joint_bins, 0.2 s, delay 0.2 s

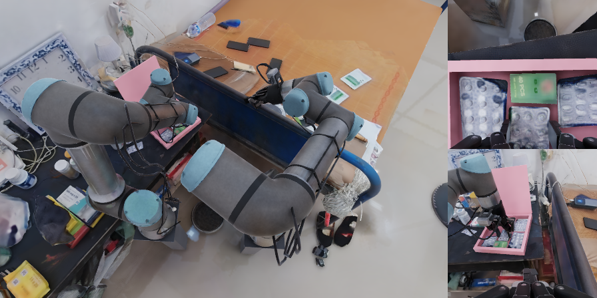R joints 55 -106 122 -89 -42 81, 438 -120 267, 26 72 -65, 86 -47 -18, 1. L joints 74 -78 125 -138 -90 -63, 473 223 25, 0 0 -100, -74 67 0, 51. Camera -196 -50 1042, 47 1 -88, 6 -100 2

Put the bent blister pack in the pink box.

128 128 128 128 128 128 1 128 128 128 128 128 128 192
